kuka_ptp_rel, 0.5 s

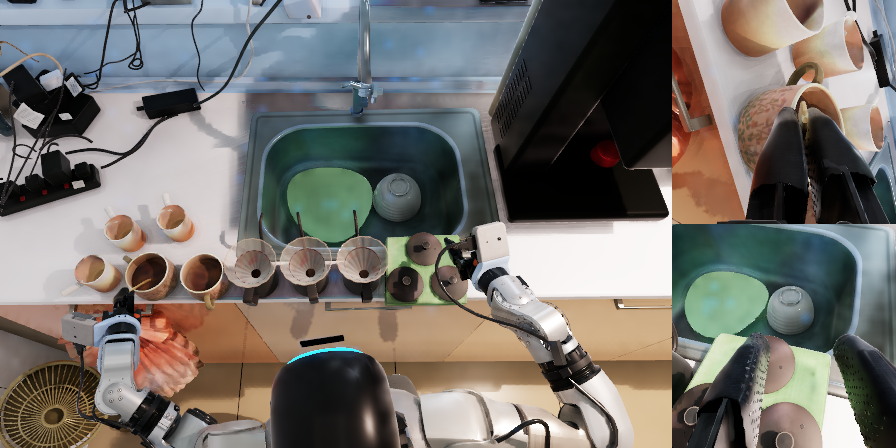R joints 23 -74 -31 -33 93 36 -17, 287 -253 159, 87 11 -48, 12 -99 -1, 39. L joints -12 32 55 2 -97 53 48, 300 389 82, 82 26 -51, 57 -32 75, 2. Camera 11 -5 862, 44 -4 -90, -14 -99 -3

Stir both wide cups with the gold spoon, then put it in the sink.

R: GRIP(39.3)
L: PTP_REL {A1 -1.12, A2 4.13, A3 -2.96, A4 -0.23, A5 1.54, A6 3.43, A7 0.68}
L: GRIP(0.0)
